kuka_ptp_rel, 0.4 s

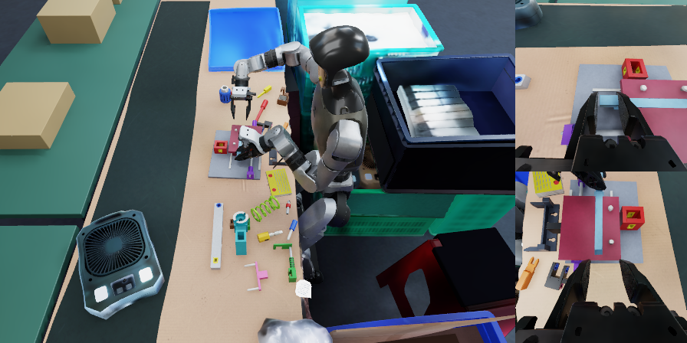R joints -45 -73 46 20 33 -3 70, 276 -198 78, 9 62 -78, 99 -11 2, 40. L joints -25 -2 -36 -18 -48 53 68, 292 -33 61, 79 -11 -60, -11 -99 3, 25. Camera 260 737 948, -3 -61 -79, -100 5 0

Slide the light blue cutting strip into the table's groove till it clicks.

R: PTP_REL {A1 1.94, A2 3.09, A3 0.31, A4 5.79, A5 -0.52, A6 -5.22, A7 0.46}
R: GRIP(39.8)
L: GRIP(0.0)
